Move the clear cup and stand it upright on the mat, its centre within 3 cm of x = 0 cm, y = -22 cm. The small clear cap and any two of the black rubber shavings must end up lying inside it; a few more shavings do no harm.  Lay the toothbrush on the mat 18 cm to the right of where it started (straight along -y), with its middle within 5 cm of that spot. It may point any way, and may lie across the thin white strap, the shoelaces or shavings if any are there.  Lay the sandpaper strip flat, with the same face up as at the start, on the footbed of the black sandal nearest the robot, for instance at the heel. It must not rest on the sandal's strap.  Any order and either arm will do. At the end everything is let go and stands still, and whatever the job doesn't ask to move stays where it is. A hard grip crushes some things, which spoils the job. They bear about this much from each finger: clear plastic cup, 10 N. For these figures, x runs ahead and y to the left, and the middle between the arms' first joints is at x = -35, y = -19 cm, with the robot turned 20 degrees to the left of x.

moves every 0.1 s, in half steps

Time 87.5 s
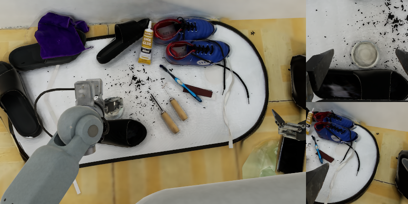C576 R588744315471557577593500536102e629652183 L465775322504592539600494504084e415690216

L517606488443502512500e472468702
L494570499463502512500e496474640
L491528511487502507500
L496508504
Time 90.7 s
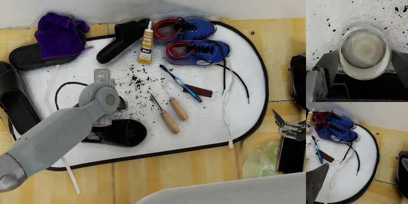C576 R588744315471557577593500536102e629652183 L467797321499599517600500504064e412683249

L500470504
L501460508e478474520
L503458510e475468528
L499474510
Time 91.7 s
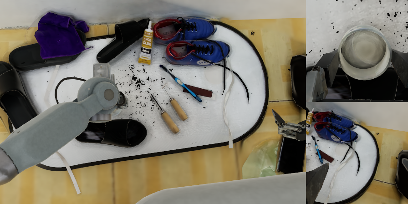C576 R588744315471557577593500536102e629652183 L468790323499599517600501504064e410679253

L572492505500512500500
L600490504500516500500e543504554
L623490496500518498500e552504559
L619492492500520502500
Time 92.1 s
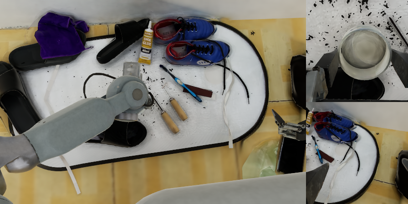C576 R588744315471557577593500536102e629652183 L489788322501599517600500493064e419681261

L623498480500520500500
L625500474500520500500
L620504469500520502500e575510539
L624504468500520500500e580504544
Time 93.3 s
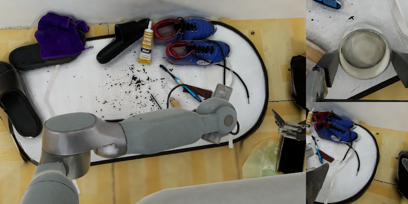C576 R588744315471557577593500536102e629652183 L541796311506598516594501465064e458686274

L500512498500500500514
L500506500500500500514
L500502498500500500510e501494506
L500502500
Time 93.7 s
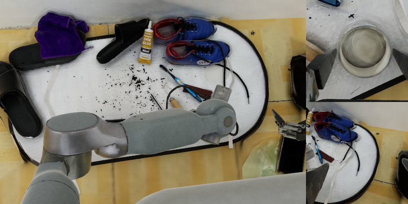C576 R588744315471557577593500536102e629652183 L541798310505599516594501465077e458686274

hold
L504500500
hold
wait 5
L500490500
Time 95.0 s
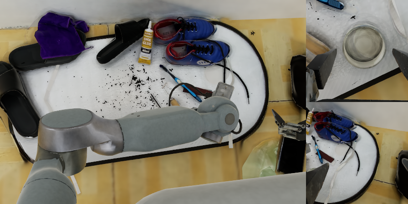C576 R588744315471557577593500536102e629652183 L541790311505598517594501465077e453684276

L465436509509496495500e434478516
R487508505496504498460 L420448514513494495500e399474504
R473516507492510497460 L392454520515496495500
R432530519484520496460 L369462519515492495500
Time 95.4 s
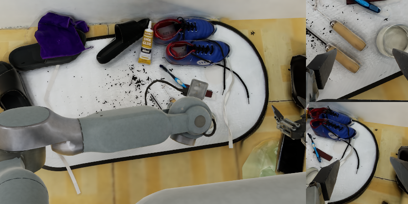C576 R586748315478562575596499529068e625658184 L522780315507596526596501471077e433679275

R407544529476528496460 L374458518517492494500
R378544538476532500460 L374456516517494494500
R375546544474534499464 L374456516515494493500
R369548545472534503479 L371456520517492496500e391458423
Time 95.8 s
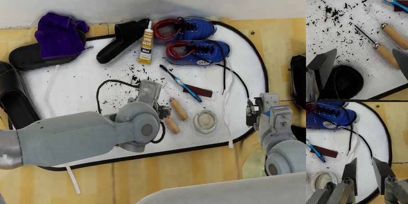C576 R566760320499578563600498504019e604683193 L495772320509592538597501476077e408669265

R375552546472536503491e382616613 L371458520517492496500e402458414
R377558542471536505500e414588640 L372462514515490495500
R379562542470534503500 L369458519517490496500
R375560542471534507500 L369458519517492496500
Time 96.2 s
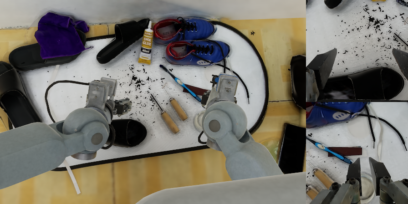C576 R543772328511590543597500477014e580701217 L468764324509586549598500482077e390658249

R384564537469536509500e374530622 L365458521516492498500
R390566535469536511500e441512655 L367458523516490500500e452440419
R397562542471534509500 L367460523518490500500e460446420
R402558541475532510500 L365462521518490498500
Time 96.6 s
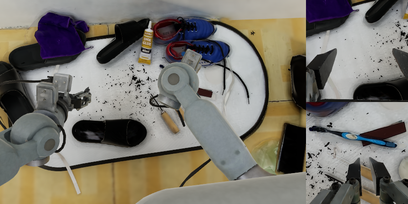C576 R519785334509598519587501451014e563704244 L441756328508579561599499488077e380645234

R408556537477532512500e484466663 L359464520516490500500
R441542526483520506500e494466622 L365464521514490501500
R477526526492510499500 L375466520514490501500
R491516509496506500500 L410476515510494501500
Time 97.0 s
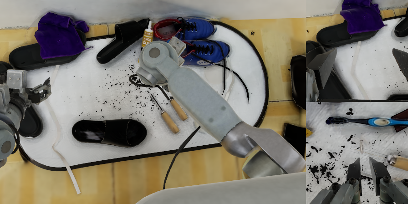C576 R507792339506600508579500439014e561698266 L417749333504572569600500494077e376635225

R496506502e515488530 L439488508506496503500
R500502500e520492524 L473494505
R507498507 L488496501
hold
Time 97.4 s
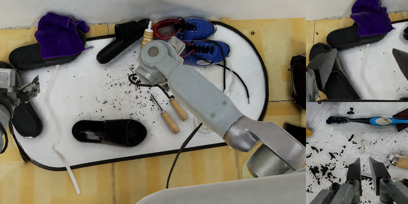C576 R507793339506600507579500438014e562697269 L411748333503571570600500496077e376633223

hold
hold
hold
hold
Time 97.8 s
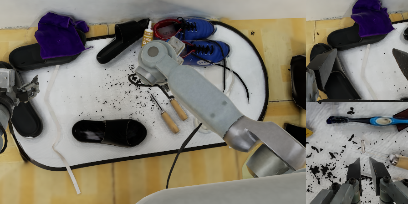C576 R506793339505600507579500438014e562697269 L411748333503571570600501496077e376633223

hold
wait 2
R509510511
R516522520
R520536518
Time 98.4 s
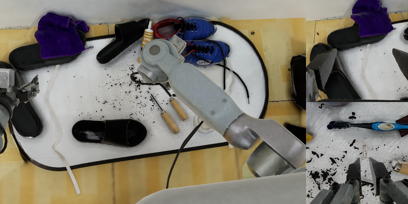C576 R508795341505600508579501438014e563696271 L411748333503571570600501496077e376633223

R519542514e506482537
R510530505e511482535
R513514507
R504506502
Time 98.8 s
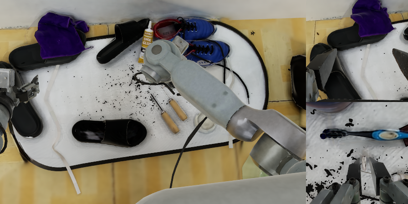C576 R510800342506600507579500438014e564694275 L411748333503571570600501496077e376633223

hold
R500502500498500500486
R498504500498500500486
R498504500500500500493e507492513
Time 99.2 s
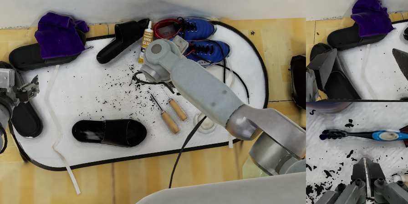C576 R509800342505600507578500438005e564694276 L411748333503571570600501496077e376633223

Re509494511
R509500507
R513498511
R515496513
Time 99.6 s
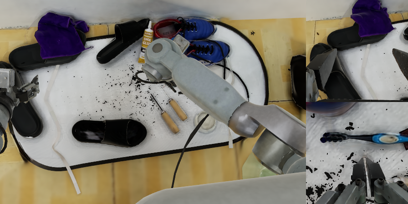C576 R510800343506600507579500438005e565693278 L411748333503571570600501496077e376633223

R511494513
R507474511e524486522
R503454506e534484523
R501448512
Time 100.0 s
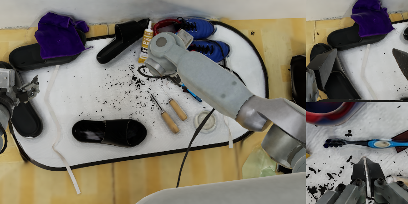C576 R512794345506600506578499438005e569691280 L411748333503571570600501496077e376633223

R493456505
R496476502
R498490502e507494509
Re505494509
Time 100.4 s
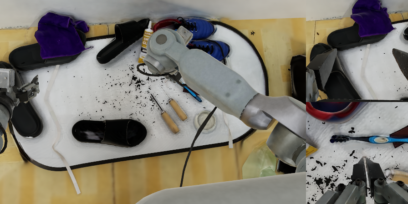C576 R512790345506600506579500438005e572691281 L411748333503571570600501496077e376633223

R502498504
hold
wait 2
R509496491502494500496
R520494478502490498497
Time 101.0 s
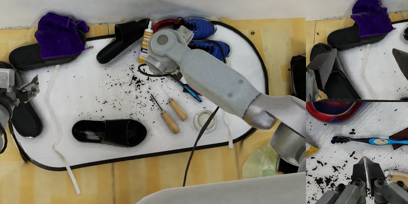C576 R513789344505600508580500440005e576690281 L411748333503571570600501496077e376633223

R549490447505480494496
R566484422509470493496e612498463
R578482403511464493496e631488453
R576478399513462495496
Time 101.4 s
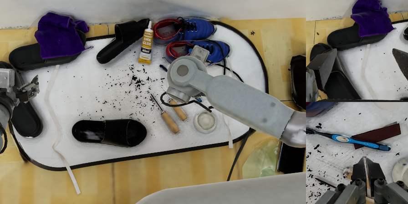C576 R528786331509598517590499457005e596689273 L411748333503571570600501496077e376633223

R572484399512462497496
R570490400510464497496
R548518422504476498496
R527544446502488500496
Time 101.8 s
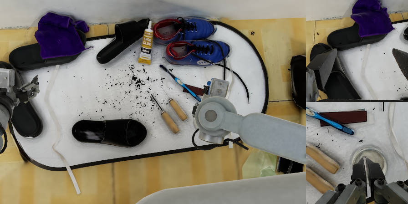C576 R540787315505597525597501476005e614684264 L411748333503571570600501496077e376633223

R514552475
R515554487
R506542497
R507532495
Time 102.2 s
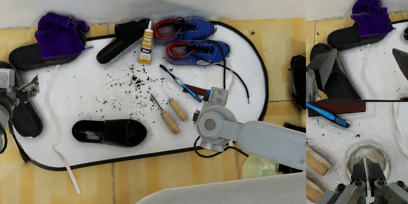C576 R541795313505597526597501477005e613686262 L411748333503571570600501496077e376633223

R506518497498500498514
R504508496498500498513
R502504496500500498510e497506492
R504502498e499504492
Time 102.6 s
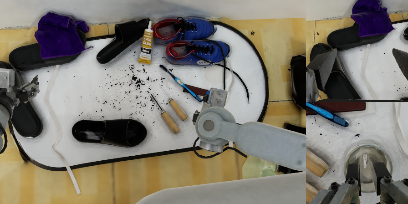C576 R541797313506596526597500478016e612687261 L411748333503571570600501496077e376633223

R504504496
R504502498
hold
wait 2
R502472500
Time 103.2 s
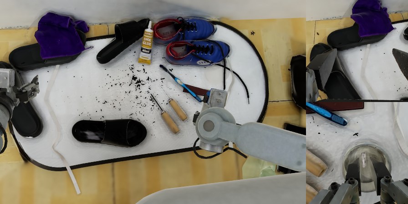C576 R542796313507597525597499477016e612686261 L411748333503571570600501496077e376633223

R500442500
R475436512500492502500
R454446522502484504500
R420472542502476502500
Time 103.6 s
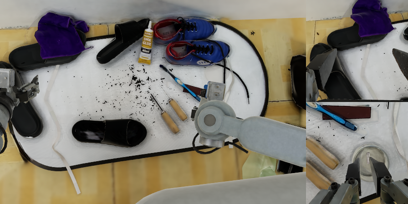C576 R537786315505597525599499485016e612685264 L411748333503571570600501496077e376633223

R390498552500470502500
R375514562502470502500e401532547
R387526567502470498500e395526544
R390528560500472498500
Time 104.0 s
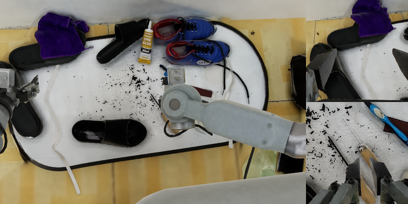C576 R511789326497597525600501508016e594690273 L411748333503571570600501496077e376633223

R397526562500474498500
R427520545500480498500
R458514534502488498500
R486510517
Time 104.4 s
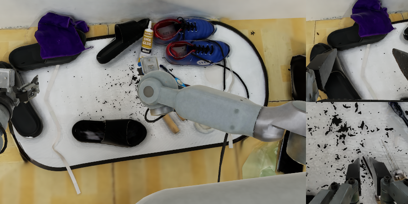C576 R497792334495597525598500520016e580690281 L411748333503571570600501496077e376633223

R495502506e494490516
Re501492512
R502498504
hold
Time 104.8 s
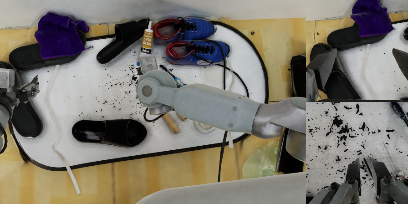C576 R497793335495597525598500521016e579689282 L411748333503571570600501496077e376633223

hold
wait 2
R497510510
R494520520
R498534524
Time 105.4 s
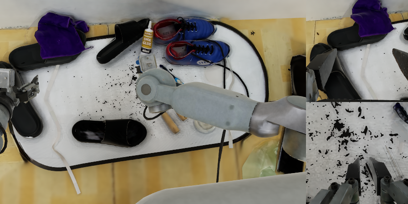C576 R496795337494596526598501521016e577689283 L411748333503571570600501496077e376633223

R500540522e470490519
R505530513e480488520
R507516509
R504506502
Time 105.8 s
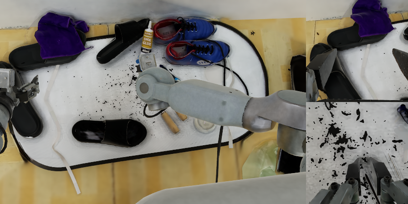C576 R496800339495596526598500521016e574687286 L411748333503571570600501496077e376633223

hold
R502504500500500500490
R500504500500500500490
R502504500498500500494
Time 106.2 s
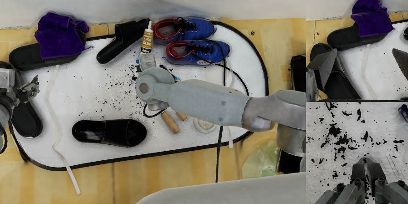C576 R496800339494596526598500521006e574687286 L411748333503571570600501496077e376633223

Re497494508
R502482500
R502460500
R496444502502500500506
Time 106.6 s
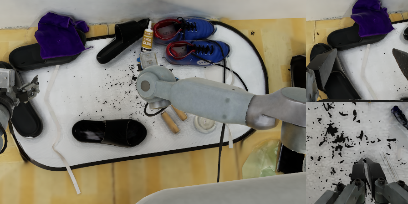C576 R498796339496597525598499521006e576686287 L411748333503571570600501496077e376633223

R490440503
R488464499e513486515
R492484501e505488515
R498496502
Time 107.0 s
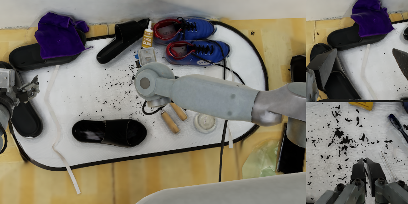C576 R497790339495596526598499521006e578684289 L411748333503571570600501496077e376633223

hold
R496498500
R496498500
hold
R511496493
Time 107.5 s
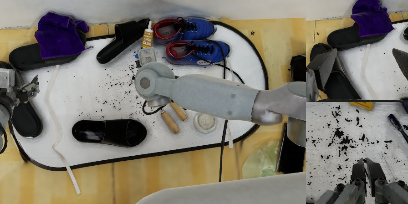C576 R497790339495596526598500521006e580684289 L411748333503571570600501496077e376633223

R521494486
R554490465
R575486447
R591484433
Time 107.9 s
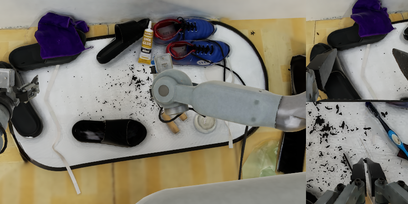C576 R509788333496596526598499520006e593682286 L411748333503571570600501496077e376633223

R593480429
R594480427
R595480429
R589488430
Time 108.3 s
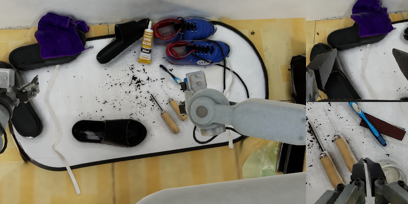C576 R530784320495596526598499520006e613677278 L411748333503571570600501496077e376633223

R585496434
R559522450e549488453
R535544467e520508462
R516550483
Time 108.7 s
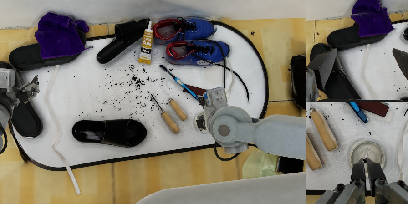C576 R540789312494596526598500521006e622675270 L411748333503571570600501496077e376633223

R512550497
R504538500
R506532497
R504518496498500500517
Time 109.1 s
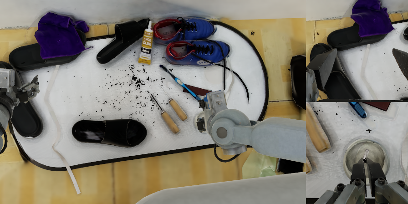C576 R541795312494596526598500521007e620677270 L411748333503571570600501496077e376633223

R504508496498500500517
R502504498500500500513
R504502500
R504502498
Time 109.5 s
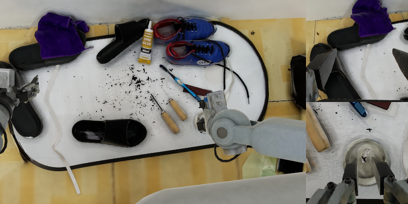C576 R541796311494596526598500521022e620677269 L411748333503571570600501496077e376633223

hold
hold
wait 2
R502474500
R502448500
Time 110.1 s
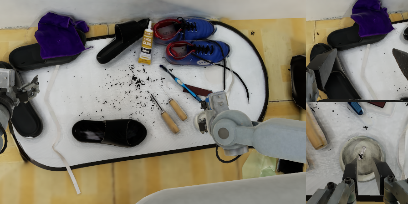C576 R542793311495597525598499520022e620676269 L411748333503571570600501496077e376633223

R477440508
R457446512500500502500
R422470517500502502500
R393490524502504502500
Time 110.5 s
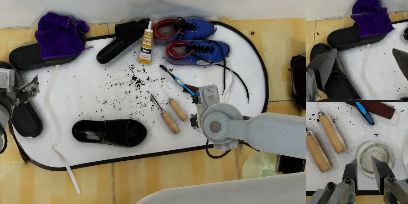C576 R532786313496597525598499519022e616678272 L411748333503571570600501496077e376633223

R379506526500504502500e400564512
R384516531500506500500e393562508
R385522529500508500500
R385524527500506500500
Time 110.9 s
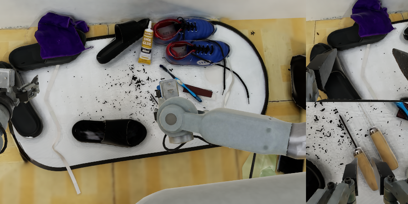C576 R507789317496597525599500516022e594689275 L411748333503571570600501496077e376633223

R393520530500506500500
R403518529500506500500
R436514522e423512503
R458510516e450506499
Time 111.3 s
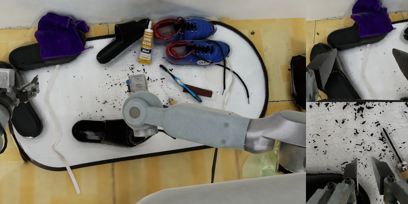C576 R490792322496597525599500513022e576693277 L411748333503571570600501496077e376633223

R485506507
R494500501
R500498504
R500498504
R500498504
hold
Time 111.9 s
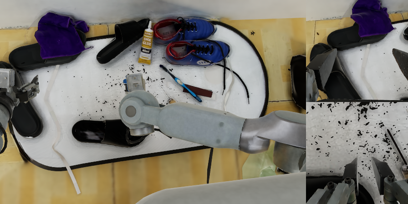C576 R488793322497597525599500513022e573693277 L411748333503571570600501496077e376633223

hold
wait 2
R497510510
R496520520502502500500
R498532524
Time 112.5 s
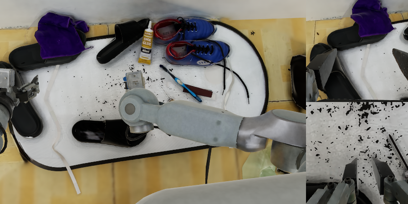C576 R488795325496597526599501513022e572693277 L411748333503571570600501496077e376633223

R498540522
R503530512
R504516504
R500506498
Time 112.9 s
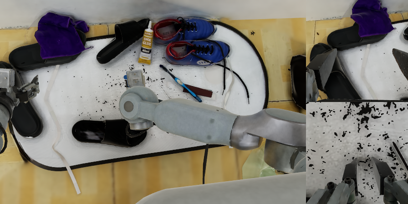C576 R488800327497596526599500512022e569693278 L411748333503571570600501496077e376633223

R498502498
R500504496500500500487
R500504496500500500487
R500504496500500500491e497494510
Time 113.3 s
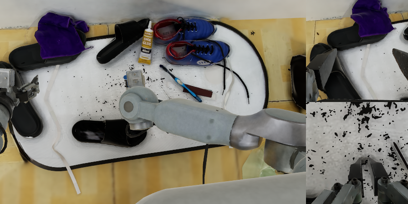C576 R488800327497596526599500512010e569693278 L411748333503571570600501496077e376633223

Re497494510
R502480498
R502460498
R494446499
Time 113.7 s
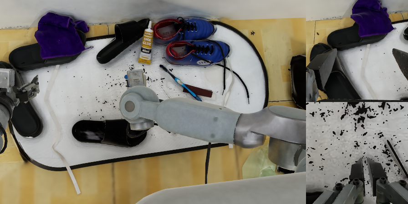C576 R489796327498597526599499512008e571692279 L411748333503571570600501496077e376633223

R488442503
R490462503
R492484501
R498496500
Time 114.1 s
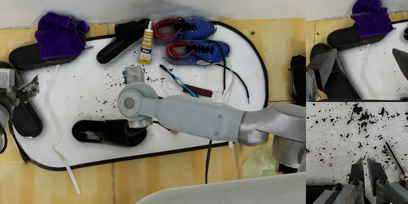C576 R488790327497596526599500512008e573691280 L411748333503571570600501496077e376633223

hold
hold
hold
hold
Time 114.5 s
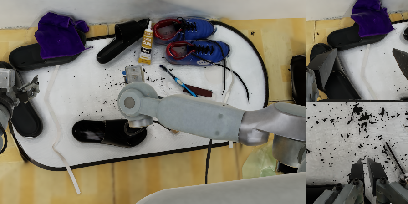C576 R488790327497596526599500512008e572691280 L411748333503571570600501496077e376633223

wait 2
R513516509500514500507
R524532520498528498507
R530550519498530498505
R527556517498526500500
